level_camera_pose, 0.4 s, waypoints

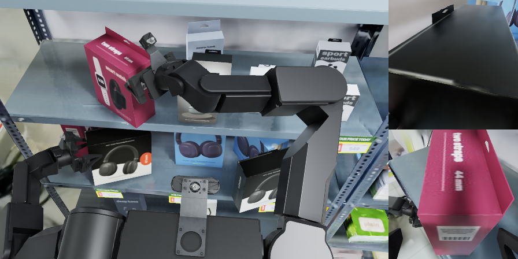R -126 557 654, -67 48 57, 66 0 76, 94. L -346 943 722, 79 27 56, 58 0 -82, 75. Camera 1124, 0 76 65, 100 0 0
R468639413433548557566500576094 L414736430579527556558500418075

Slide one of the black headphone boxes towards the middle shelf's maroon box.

R468639413434548558566500575096 L413738428580526555557500418039
